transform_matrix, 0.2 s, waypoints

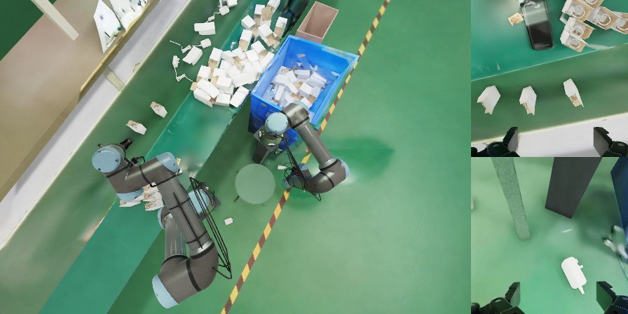R -284 -345 -576, 51 6 -86, 36 -92 16, 88. L 371 365 420, 49 2 -87, -1 100 1, 88. Camera -159 178 1349, 16 -16 -98, -71 -71 0
right matrix: 0.777 0.364 0.513 -0.284 0.392 -0.918 0.057 -0.345 0.492 0.157 -0.856 -0.576; gripper: 0.088
left matrix: -0.873 -0.012 0.488 0.371 -0.004 1.000 0.016 0.365 -0.488 0.012 -0.873 0.420; gripper: 0.088

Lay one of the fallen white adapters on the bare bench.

right matrix: 0.754 0.474 0.455 -0.234 0.498 -0.864 0.073 -0.388 0.428 0.171 -0.888 -0.662
